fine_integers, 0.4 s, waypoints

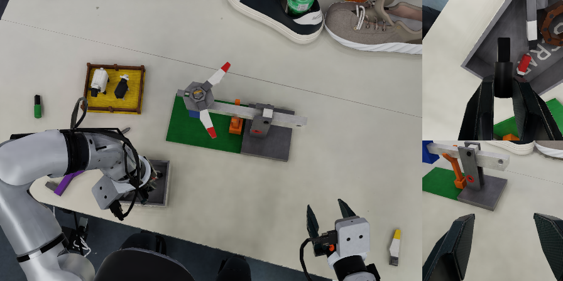R 247 -226 151, 83 43 -36, 46 -89 -1, 54. L 216 108 63, 0 -17 -99, 67 73 -13, 14. Camera 79 -60 947, 28 8 -96, 27 -96 0
24741,-22619,15070,-23218,-5491,-15848,5367,21559,10791,6336,11122,28631,-2502,1433

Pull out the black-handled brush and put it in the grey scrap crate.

24687,-22635,15055,-23197,-5506,-15835,5412,21667,10406,4936,11111,28647,-2448,0
